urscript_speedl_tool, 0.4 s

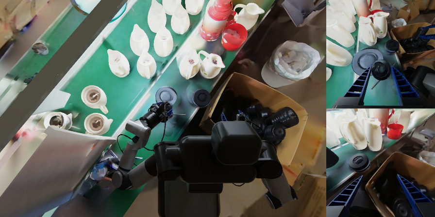R 452 1356 193, -14 57 81, 99 2 16, 102. L 35 1251 217, 55 64 53, 71 -2 -70, 56. Camera 1509, 1 99 16, 100 -1 0

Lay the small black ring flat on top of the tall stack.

speedl(in_tool([0.000, 0.000, 0.000, 0.00, 0.00, 0.00]), a=5) # right
rq_move(0) # right
speedl(in_tool([0.051, -0.034, 0.003, -0.03, 0.02, 0.03]), a=5) # left
rq_move(217) # left
